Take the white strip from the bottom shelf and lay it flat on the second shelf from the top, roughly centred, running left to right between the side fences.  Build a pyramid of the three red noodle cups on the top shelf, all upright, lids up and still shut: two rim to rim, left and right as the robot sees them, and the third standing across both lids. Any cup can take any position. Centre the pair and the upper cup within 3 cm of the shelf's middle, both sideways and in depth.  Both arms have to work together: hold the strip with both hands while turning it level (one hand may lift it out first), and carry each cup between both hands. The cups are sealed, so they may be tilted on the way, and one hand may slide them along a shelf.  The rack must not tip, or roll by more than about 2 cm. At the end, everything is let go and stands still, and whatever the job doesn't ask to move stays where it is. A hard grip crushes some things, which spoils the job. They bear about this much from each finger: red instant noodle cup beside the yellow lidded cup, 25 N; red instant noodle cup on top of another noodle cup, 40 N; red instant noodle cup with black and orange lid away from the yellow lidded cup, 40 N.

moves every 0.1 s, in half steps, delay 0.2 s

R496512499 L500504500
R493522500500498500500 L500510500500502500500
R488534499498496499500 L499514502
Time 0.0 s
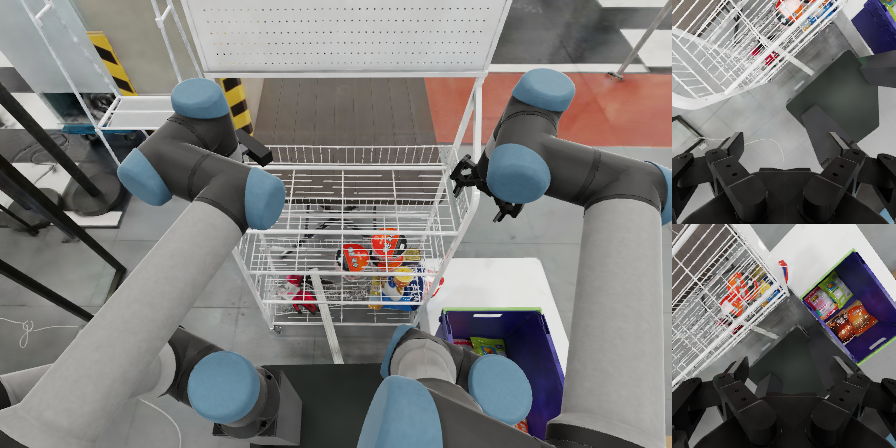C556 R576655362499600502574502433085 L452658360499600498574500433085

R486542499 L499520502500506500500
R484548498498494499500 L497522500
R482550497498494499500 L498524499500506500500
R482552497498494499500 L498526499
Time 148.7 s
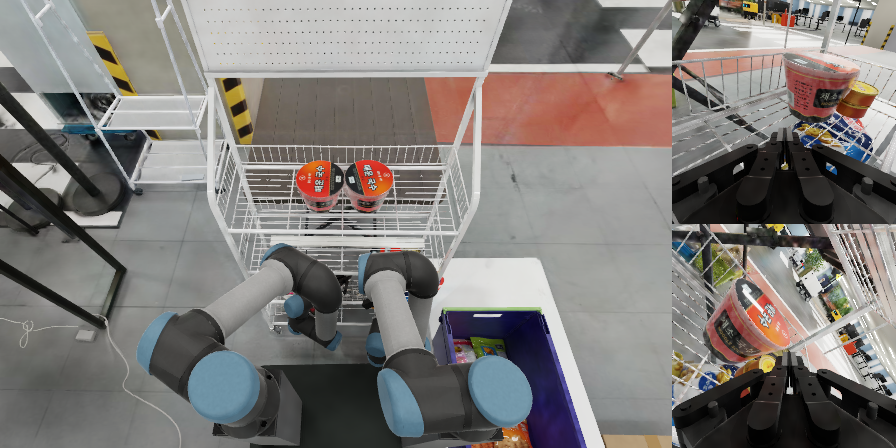C556 R558823398531522592560420499001 L515842412572535560567486428001

R510512500 L520498510
R508512499497500498499 L520496510
R508512499 L518496509499498502499
R506510499 L517496508
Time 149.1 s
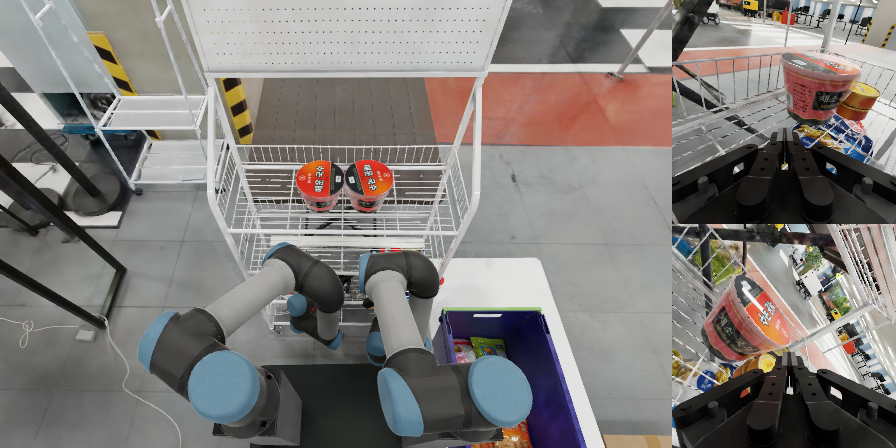C556 R559824398532522592559419499001 L518842413572535560568485428001

R506510499 L516498509
R506510499 L512498507
R504510498497500498499 L512500507
R504510498 L511498506
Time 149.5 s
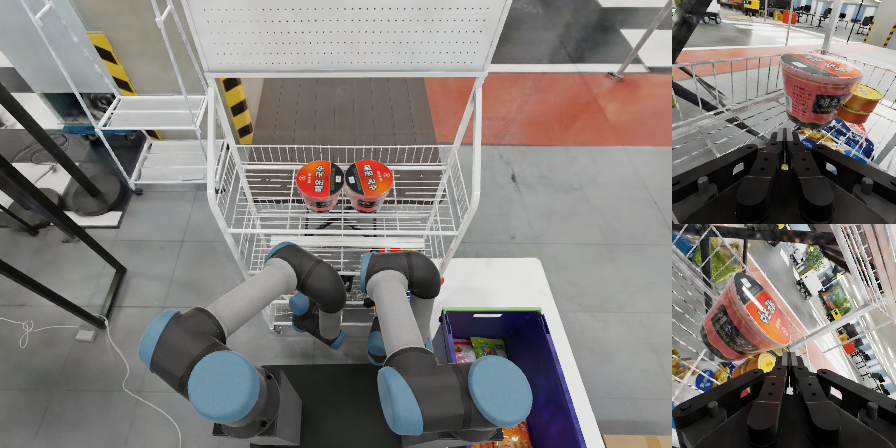C556 R559824399532522592558419499001 L519842414571536560568485428001

R504510498 L511498506
R504508498 L512498507
R505508496 L512498507499500502499
R505508496 L512498507
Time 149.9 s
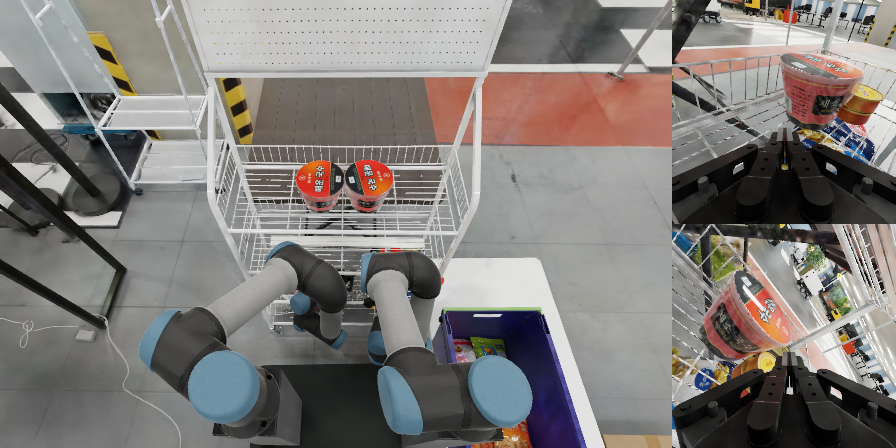C556 R560824399532523592558418500001 L520842414571536560568485428001

R505508496 L512498507
R504510498 L511498506
R504508498 L512498504
R503508500498502499499 L512500504
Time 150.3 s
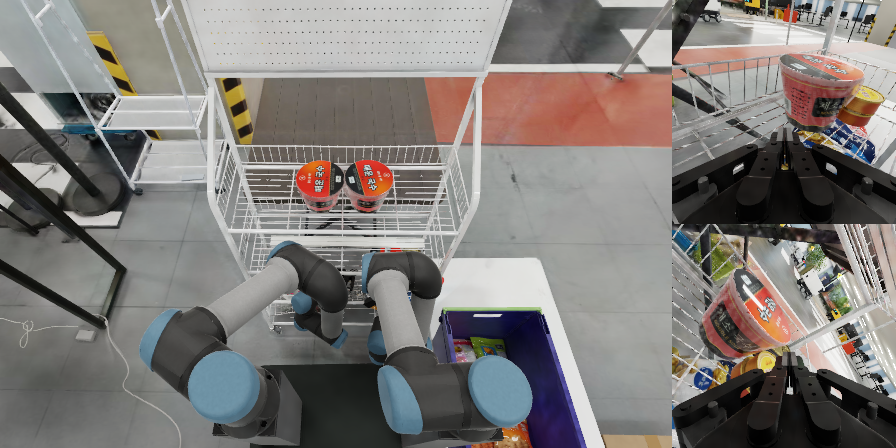C556 R560825399532523592558418500001 L521841415571537560568485429001

R503506500 L510500503
R501506498 L508500503
R501504498 L506500502
R500504497 L505498504
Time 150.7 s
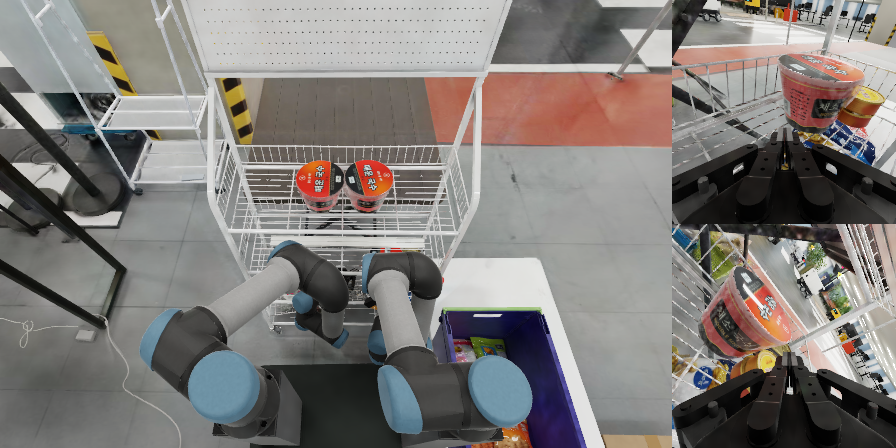C556 R561825399533523592557418500001 L522841415571537560569485429001

R500504497 L503498502
R500502497
hold
hold
